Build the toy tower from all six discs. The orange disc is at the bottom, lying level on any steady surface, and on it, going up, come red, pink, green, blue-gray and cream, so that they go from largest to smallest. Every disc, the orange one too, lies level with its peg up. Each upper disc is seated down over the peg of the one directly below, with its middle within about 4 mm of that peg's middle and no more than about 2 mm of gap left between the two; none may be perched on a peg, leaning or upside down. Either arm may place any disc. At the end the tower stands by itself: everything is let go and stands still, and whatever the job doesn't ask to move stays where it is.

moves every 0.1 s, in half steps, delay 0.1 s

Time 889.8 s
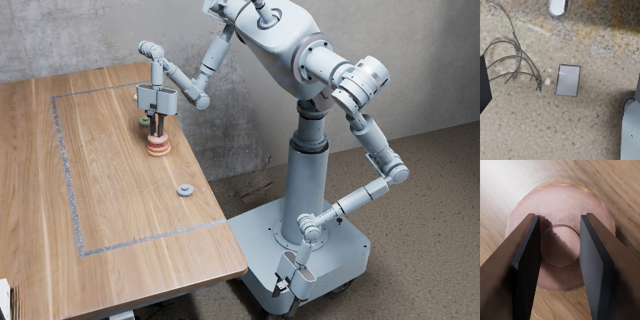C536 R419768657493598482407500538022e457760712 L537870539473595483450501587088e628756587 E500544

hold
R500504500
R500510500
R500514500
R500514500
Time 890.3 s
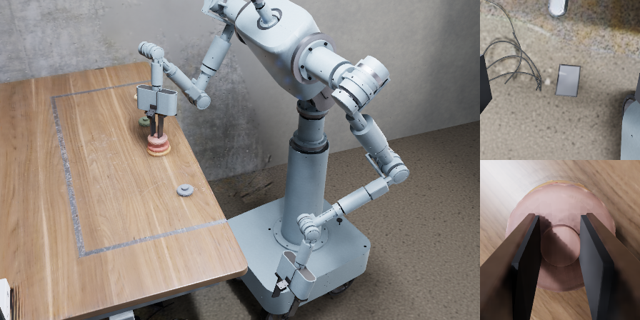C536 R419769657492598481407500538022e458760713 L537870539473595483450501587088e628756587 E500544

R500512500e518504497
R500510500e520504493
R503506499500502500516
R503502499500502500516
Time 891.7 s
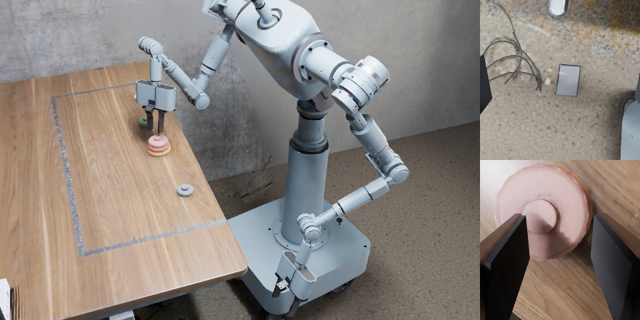C536 R416766664492598482409500542039e457760714 L537870539473595483450501587088e628756588 E500544

R452512611500518500505
R454514612500518500500
R454514612500520500505
R455512611500520500500
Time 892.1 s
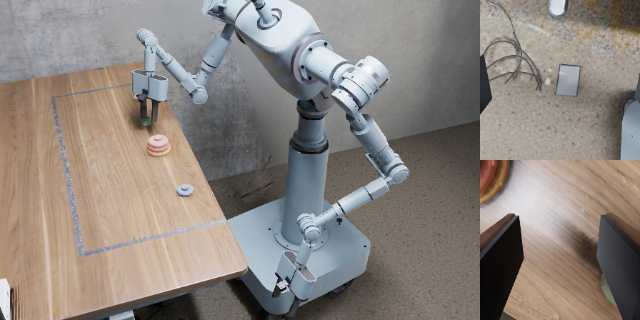C536 R406768687490598483416501554047e455762728 L537870539473595483450501586088e628756588 E500544

R461518596500516500500
R467522583502514501500
R483526548503508499500
R495528516
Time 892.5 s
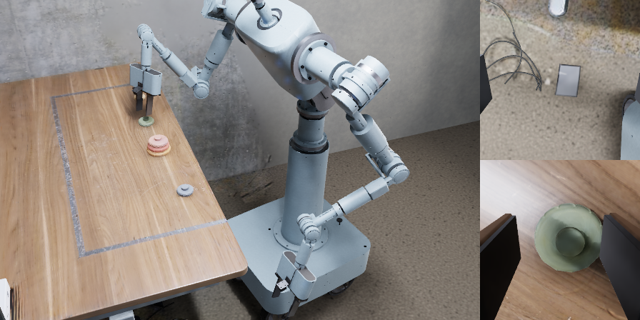C536 R399771705487598485423500563049e456763740 L537870539473595483450501587088e628756588 E500544

R501516503e512502519
R502506501e502500515
hold
hold
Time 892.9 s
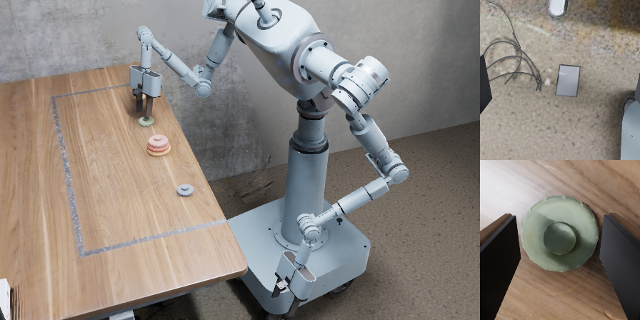C536 R398774706488598485423500564049e458763743 L536870539473595483450501587088e628756587 E500544

hold
hold
R502516501500500500490
R503532502500500500490
R503534502498500499491
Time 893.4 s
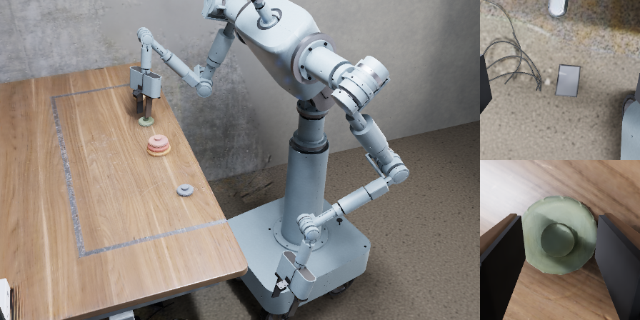C536 R398776707487598485423500564042e460764744 L536870539473595483450501587088e628756587 E500544

R502528501498500499493
R502516501500500500476
R502506501500500500478
R500502500500500500490e497498512
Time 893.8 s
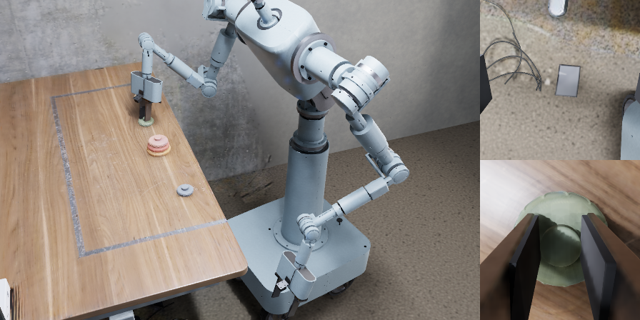C536 R398781707488598484423500564024e464765746 L536870539473595483450501587088e628756587 E500544

R501500498500500500491e496498511
R500500500500500500491
R500500500500500500491
hold
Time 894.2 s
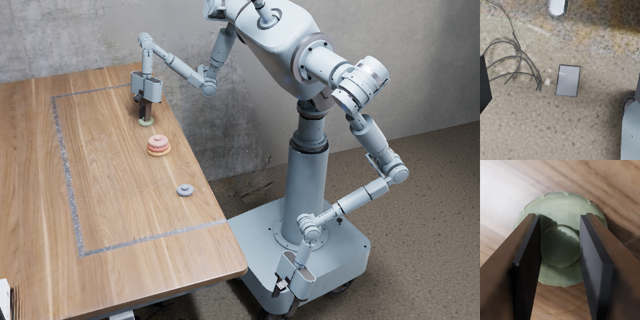C536 R398781707487598484423500564022e464765747 L536870539473595483450501587088e628756587 E500544

hold
R500486500
R500474500
R504446486500498500490
R509424473500494500490
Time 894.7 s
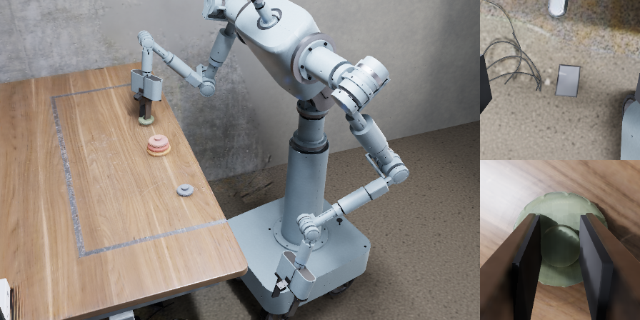C536 R399777707488598485423501564022e461764745 L536870539473595483450501587088e628756587 E500544

R522436432499488502490
R536458396499484502490
R544468382499480502490e473488428
R544468382499478502490e475486428
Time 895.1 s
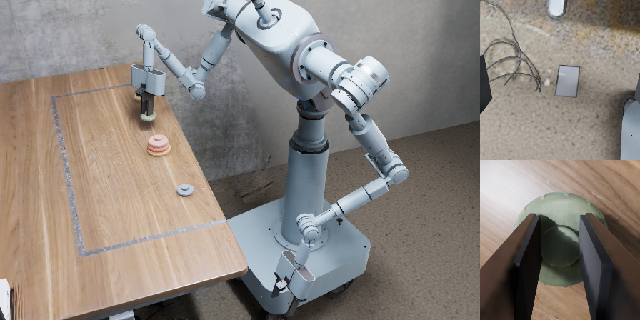C536 R405766691490598484417501556022e452761733 L536870539473595483450501587088e628756587 E500544

R545472385499480502490
R546474383499480502490
R543484395500482500490
R537492406500484500490
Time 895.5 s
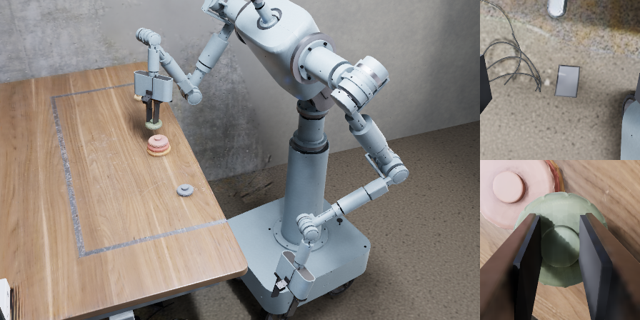C536 R415761668492598482410500543022e449758718 L536870539473595483450501587088e628756587 E500544

R523508446500490500490
R509524480
R502518497e524508498
R502506501e516504493
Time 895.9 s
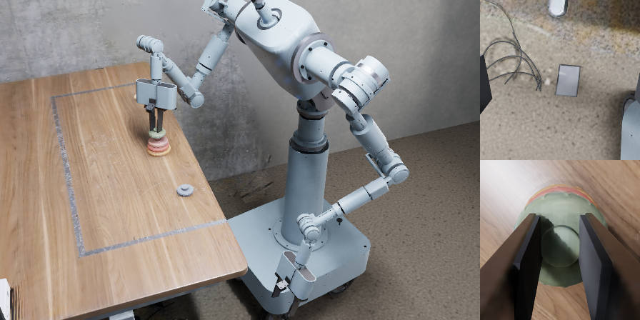C536 R419762657493598481407500538021e451758711 L537870539473595483450501587088e628756587 E500544

hold
hold
hold
R500506500
R500510500
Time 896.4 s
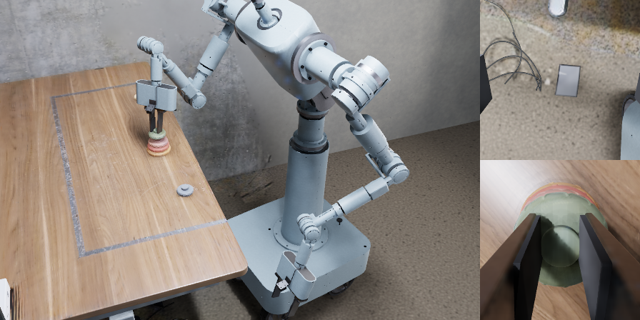C536 R419763657492598482407500538021e453758710 L537870539473595483450501587088e628756587 E500544

R500512500
R500514500
R500514500e522506499
R502510501e522506494
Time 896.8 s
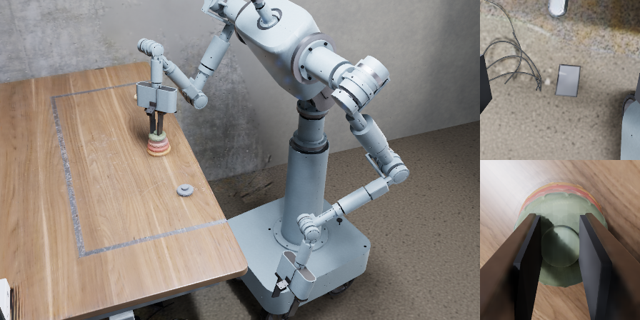C536 R419766657493598482407500538021e455759711 L537870539473595483450501587088e628756587 E500544

R503506499500500500517
R500504500500500500517
R500500500500500500507
hold
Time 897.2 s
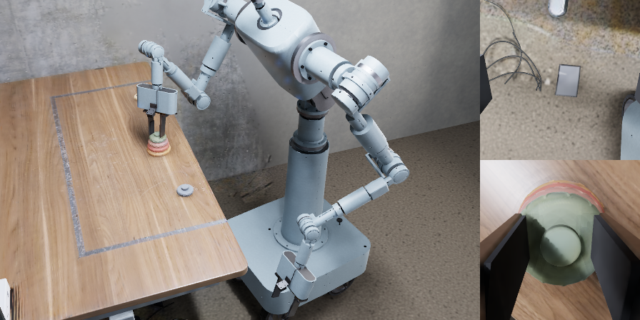C536 R419767657493598482407500538038e457760711 L537870539473595483450501587088e628756587 E500544

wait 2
R500488500
R500474500
R514470469497498501500
R527470439495494501500
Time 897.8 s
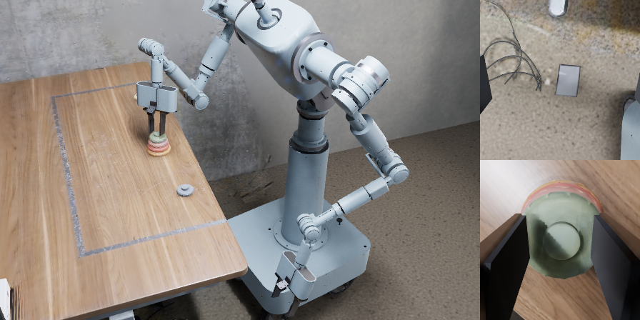C536 R420764656493598482407500538038e457759708 L537870539473595483450501587088e628756587 E500544

R544488410495492501500
R552506393493490503500e554492444
R557514388492488502507e561494448
R559516389493490500507
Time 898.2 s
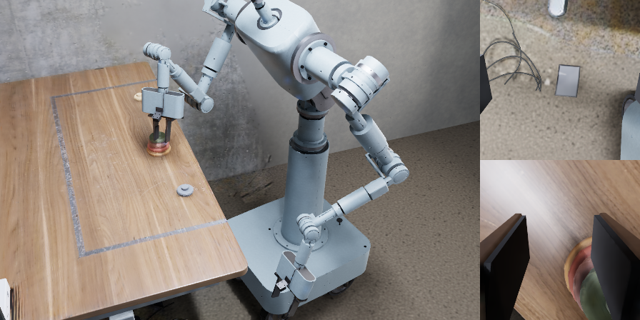C536 R427762640492597477406500533038e461756699 L536870539473595483450501587088e628756587 E500544

R558516390493490500500
R558516390493488500500
R558518390495488501505
R558518390495490501505
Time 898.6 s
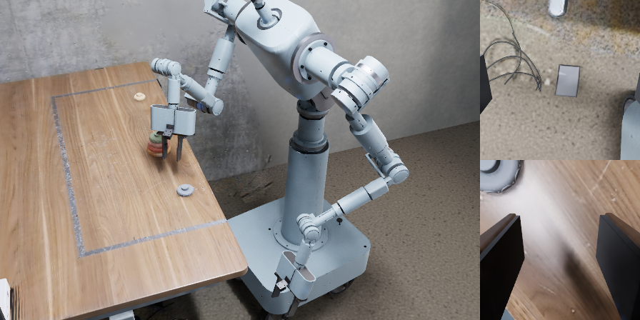C536 R440766613493595471403501525046e472754690 L536870539473595483450501587088e628756587 E500544

R550520404495490501500
R543522416495492501500e511490481
R525526454e501500498
R510528487
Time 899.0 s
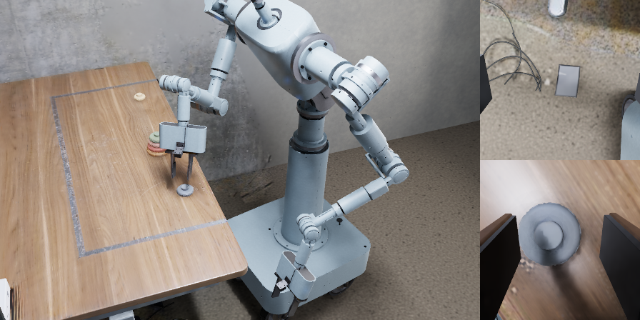C536 R448770595494594467402500520049e477752684 L536870539473595483450501587088e628756587 E500544

R503518499
R502506501
hold
hold
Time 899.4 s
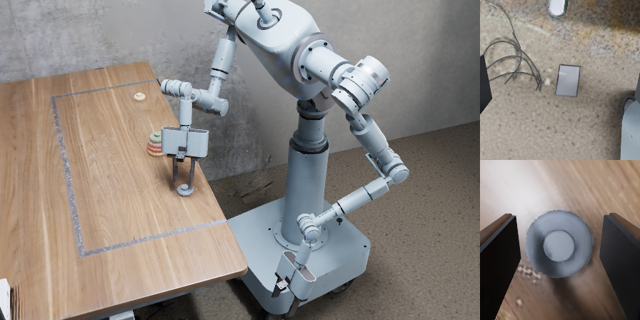C536 R450773593494594466402500518049e477752685 L537870539473595483450501587088e628756587 E500544

R501516503500500500491
R503532507500500500491
R503534507500500500490
R501528503500500500492
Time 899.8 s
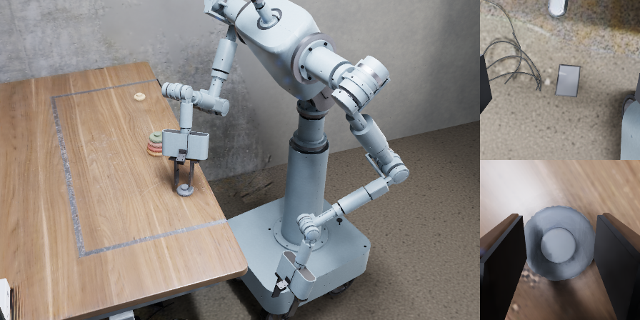C536 R450777594494594466402500519039e478754687 L537870539473595483450501587088e628756587 E500544

R500516500500500500476
R502506501500500500478e487502506
R500502500500498500490e486502503
R497502501500498500491
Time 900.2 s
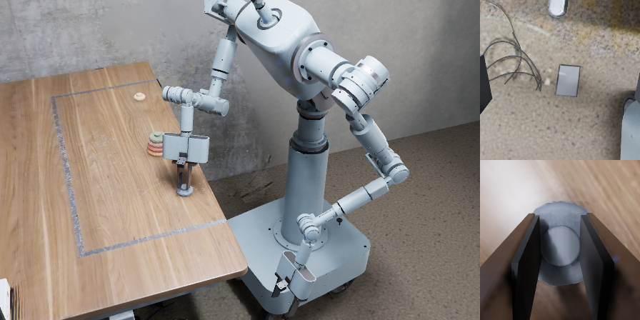C536 R450780594493594466402500519023e478755689 L536870539473595483450501587088e628756587 E500544

R500500500500500500491
hold
hold
hold
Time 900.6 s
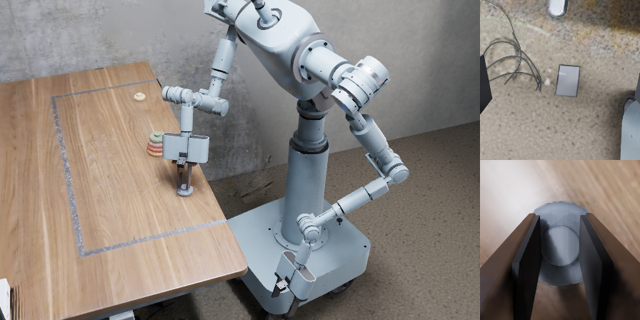C536 R450780594494594466402500518022e478755689 L536870539473595483450501587088e628756587 E500544

hold
R500486500
R500470500
R491444515
R483424532500504500490
R463436566499508502490
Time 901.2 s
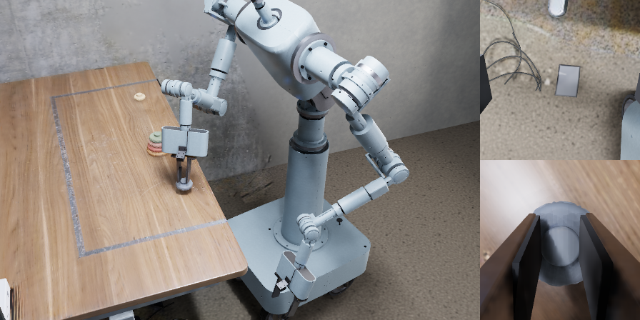C536 R449773597494594467402500519022e475754688 L536870539473595483450501587088e628756587 E500544

R447458597499510502490
R438470612500510500490
R441470611500510500490
R440470613499512502490
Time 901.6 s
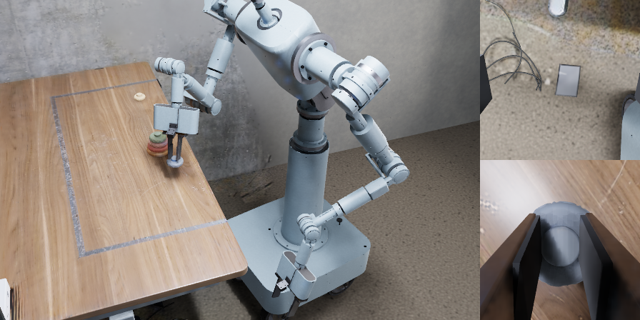C536 R439763616492594467403500525022e469756693 L537870539473595483450501587088e628756588 E500544

R441470611499512502490
R440472613500512500490
R440472613500510500490
R445480604500510500490
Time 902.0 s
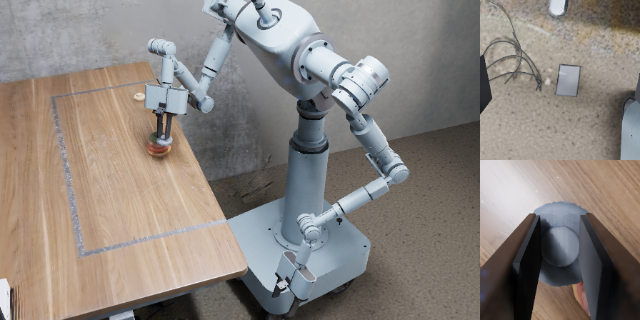C536 R429757638489594468405500532022e461758701 L537870539473595483450501587088e628756588 E500544

R451490594499510502490e478506541
R470510554499506502490e505510531
R489526522
R500518507
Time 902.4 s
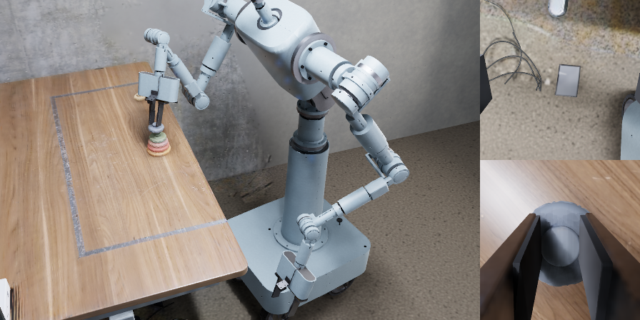C536 R419756656487594468407500538022e457759710 L536870539473595483450501587088e628756587 E500544

R501506503
hold
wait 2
R500506500
R500512500
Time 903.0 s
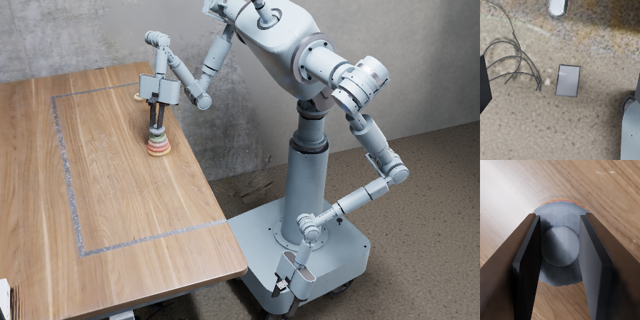C536 R419758657487594468407500538022e459760712 L536870539473595483450501587088e628756587 E500544

R500514500
R500514500
R500512500
R502510501
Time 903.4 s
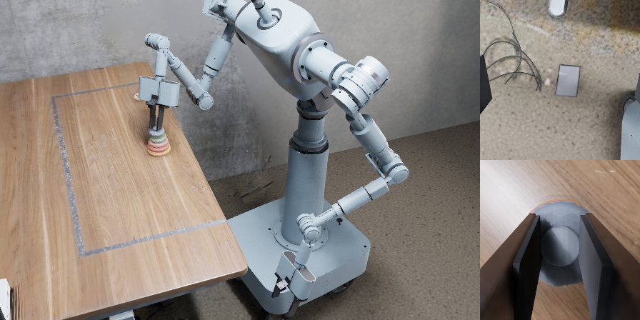C536 R419760657487594468408500538022e461761713 L536870539473595483450501587088e628756587 E500544

R502506501501500498517
R500504500501500498517
R498502499500500500506
hold
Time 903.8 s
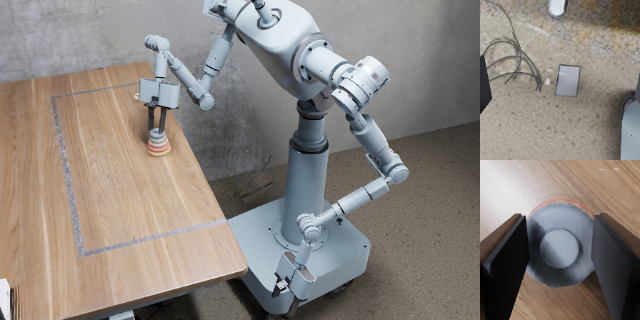C536 R419762656488594468407501538038e461761714 L536870539473595483450501587088e628756587 E500544

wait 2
R500486500
R500474500
R484470528500508500500
R468472558500516500500
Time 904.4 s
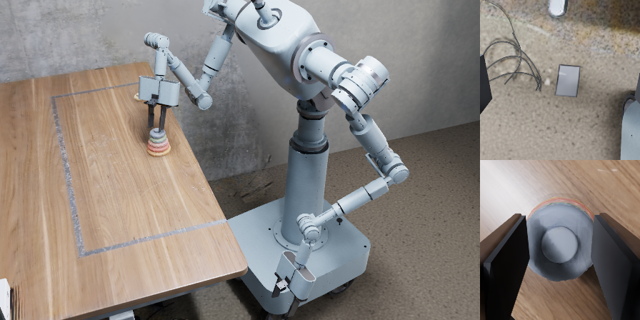C536 R419759658488594468407501538038e459761713 L536870539473595483450501587088e628756587 E500544

R452492585500524500500
R444510602501528498500
R443518611503530499504
R443518611503530499500
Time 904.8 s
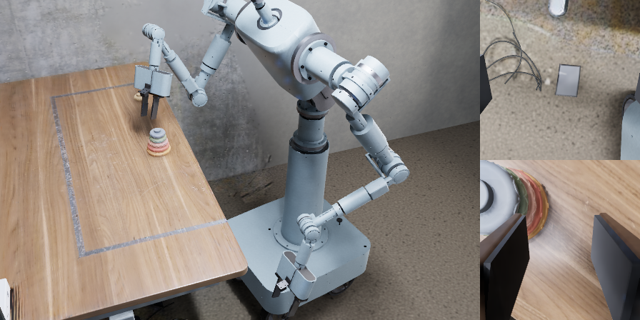C536 R410757673484594471414501551038e455761719 L537870539473595483450501587088e628756588 E500544

R442518612502530497500
R443518611502528497500
R450518615503528499500e496502584
R456516616503530499500e502500587
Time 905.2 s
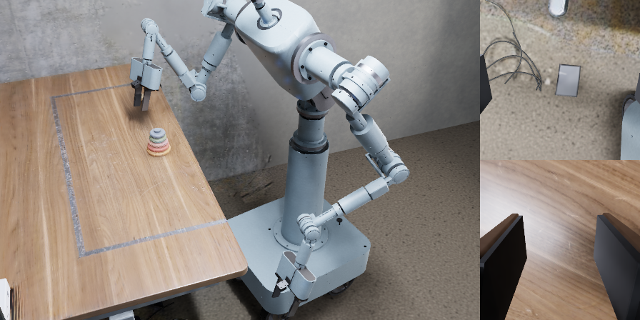C536 R398761696480595476427501569041e453762732 L537870539473595483450501587088e628756588 E500544

R465518621502530497506
R471518623501528498506
R476518623503528499500
R477518621502530497500
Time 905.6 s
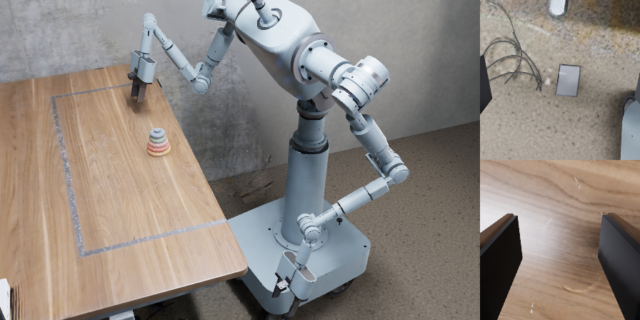C536 R389765724475595483446501584047e456762750 L537870539473595483450501587088e628756588 E500544

R476516623502530497500e517490573
R476516623501528498500e520488575
R479520609503524499505
R484526593503522499505
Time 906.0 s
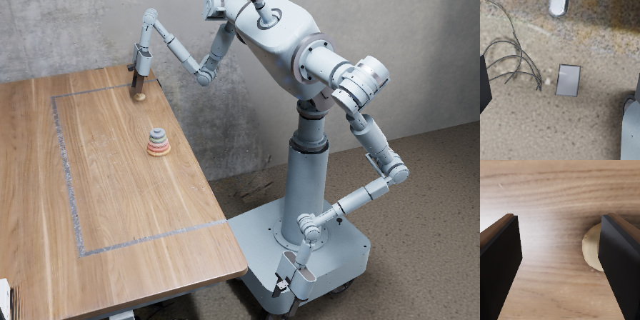C536 R384768749474596489464501593049e459760762 L537870539473595483450501587088e628756588 E500544

R493528551501512498500
R499530518
R501518503
R502506501e507498509
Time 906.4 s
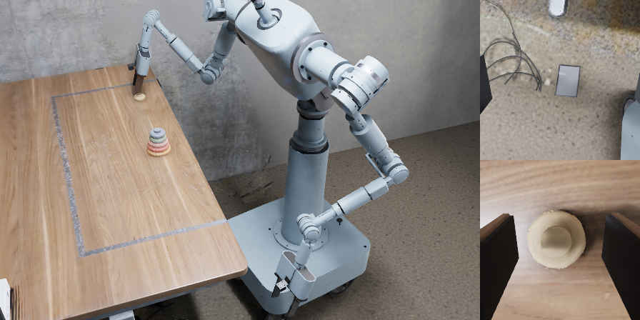C536 R382773759473596492472500596052e464760766 L536870539473595483450501587088e628756587 E500544

Re501498510
hold
hold
hold
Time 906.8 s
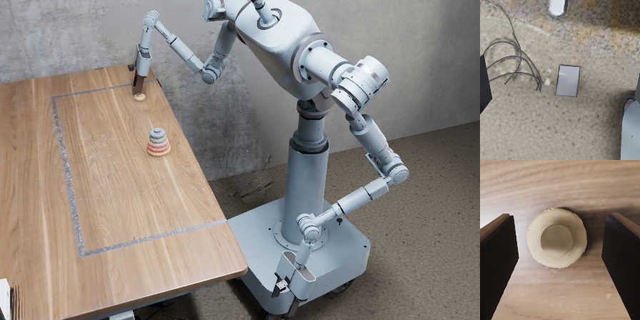C536 R382774759474596492472500596052e465760767 L536870539473595483450501587088e628756587 E500544

R501516498500500500488
R503530495500500500488
R505532496500500500489
R503528499500500500492
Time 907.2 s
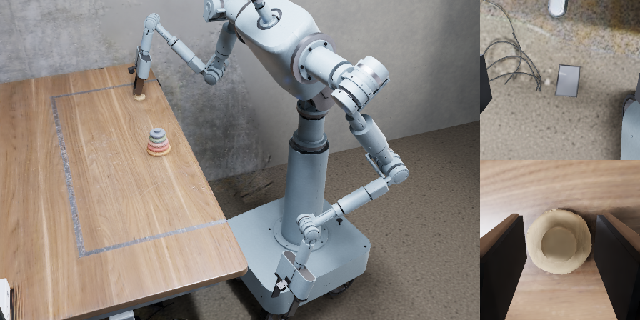C536 R382777759473596492472500596039e467761766 L536870539473595483450501587088e628756587 E500544

R503518499499500497476
R503506499499500497478
R500500500500500500490e505498512
R500500500500500500491e506498510
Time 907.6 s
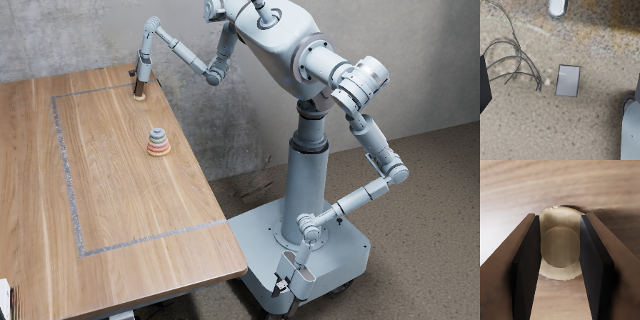C536 R383780759474596492472501596023e469762766 L536870539473595483450501587088e628756587 E500544

R502502501500500500491
R500500500500500500491
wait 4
R500486500
R500472500
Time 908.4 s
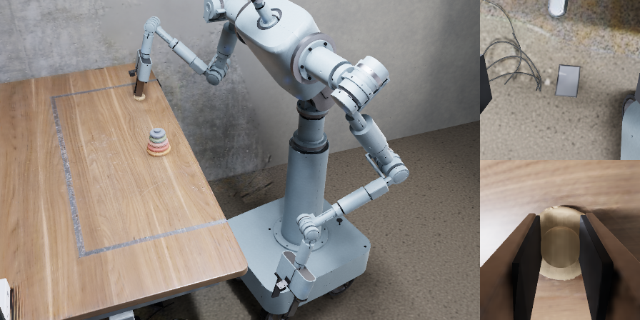C536 R383780759474596492472501596022e469761767 L536870539473595483450501587088e628756587 E500544

R500446484501496503490
R505426468501492503490
R511442427499482502490
R516466391500474500490
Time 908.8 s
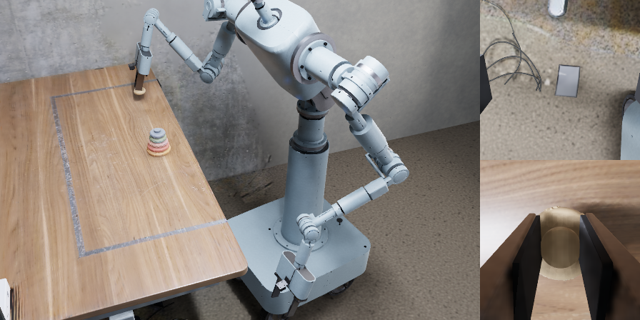C536 R384771756474596491469500595022e463760768 L536870539473595483450501587088e628756587 E500544

R522476376500472500490e465498472
R523476374499472502490e463498469
R524476380502470501490
R524474377500470500490
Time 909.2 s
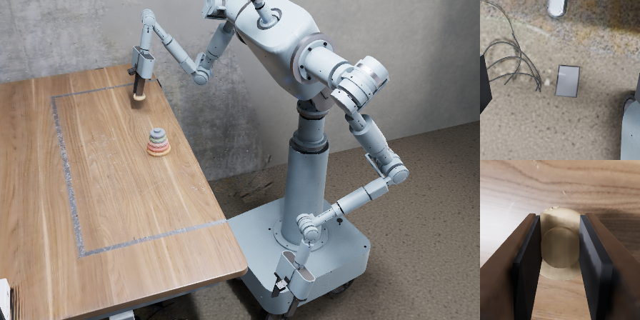C536 R389764728477596486449500586022e454759760 L536870539473595483450501587088e628756587 E500544

R526474376499470502490
R534476376499470502490
R542476381499470502490
R548474382499470502490e468490432
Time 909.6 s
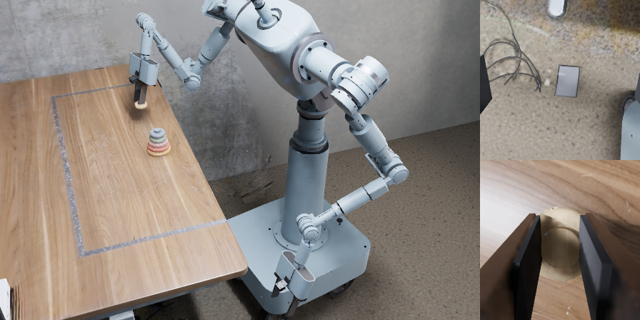C536 R396759703480596481431500572022e446758745 L536870539473595483450501587088e628756587 E500544

R555474384500470500490e471488427
R557474387500470500490
R555474386500470500490
R555476386500470500490
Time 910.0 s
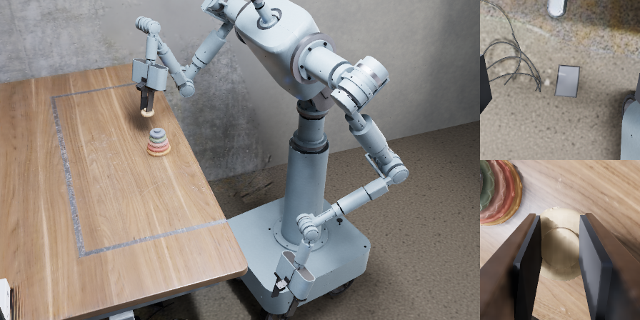C536 R408754678485596477417500555021e441756729 L536870539473595483450501587088e628756587 E500544

R552482396497472501490
R548488407497474501490
R529508447500486500490e527502458
R511524481e536514486
